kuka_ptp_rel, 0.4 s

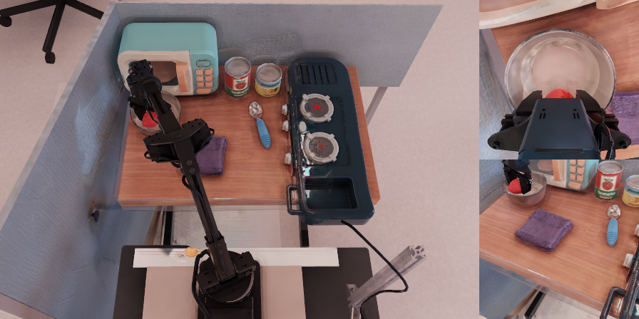R joints 25 38 -19 1 71 36, 385 177 49, -1 0 -100, -22 -98 0, 40. Camera -199 -7 891, 49 -2 -87, -1 -100 2

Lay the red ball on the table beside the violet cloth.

PTP_REL {A1 0.60, A2 -1.20, A3 -3.33, A4 -0.08, A5 4.43, A6 0.62}
GRIP(28.4)
